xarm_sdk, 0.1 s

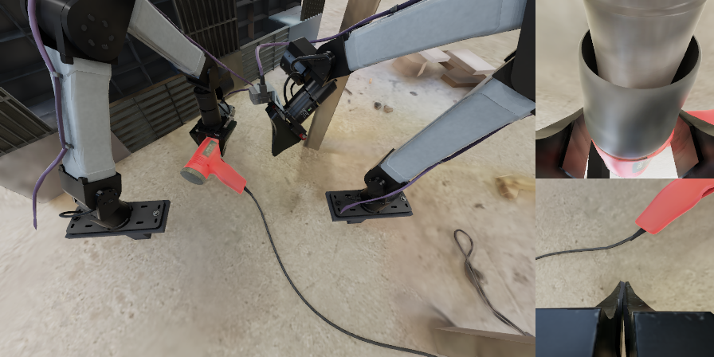R 129 -69 191, -32 69 -65, 95 20 -25, 0. L 254 121 58, -11 -2 -99, -38 -92 6, 70. Camera -189 -9 572, 52 -8 -85, -8 -100 4
right.set_servo_cartesian([129.2, -68.9, 190.8, -158.7, -45.8, 86.4])
right.set_gripper_position(0)
left.set_servo_cartesian([253.7, 121.0, 57.5, 176.4, 5.1, -22.6])
left.set_gripper_position(687)

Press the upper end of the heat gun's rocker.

right.set_servo_cartesian([139.2, -28.6, 186.5, -162.0, -53.5, 97.0])
left.set_servo_cartesian([226.8, 128.0, 62.1, 173.4, 5.8, -11.5])
left.set_gripper_position(291)
